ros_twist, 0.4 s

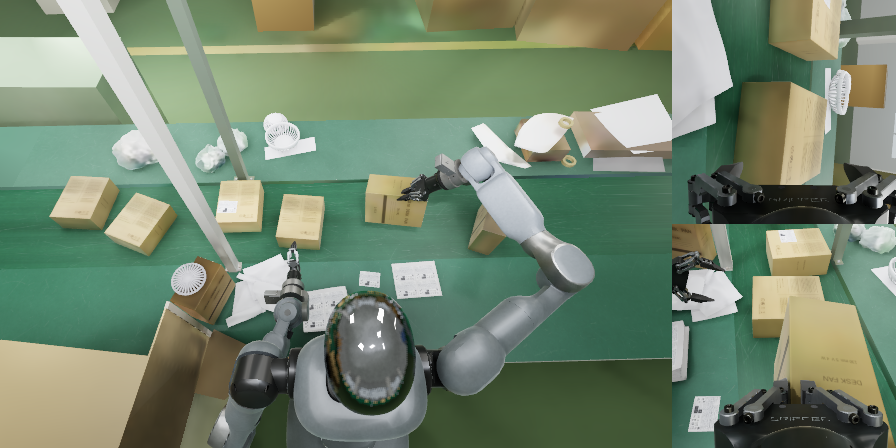R 570 -181 332, 15 64 -76, 98 -18 5, 12. L 463 188 138, 90 1 -44, 44 5 90, 102. Camera -96 50 1336, 49 -1 -87, -3 -100 0

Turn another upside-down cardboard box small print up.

right_twist: {linear: {x: -0.021, y: 0.018, z: -0.118}, angular: {x: -0.02, y: -0.25, z: 0.32}}
right_gripper: {position: 0.000}
left_twist: {linear: {x: 0.000, y: 0.000, z: 0.000}, angular: {x: 0.00, y: 0.00, z: 0.00}}
left_gripper: {position: 0.102}
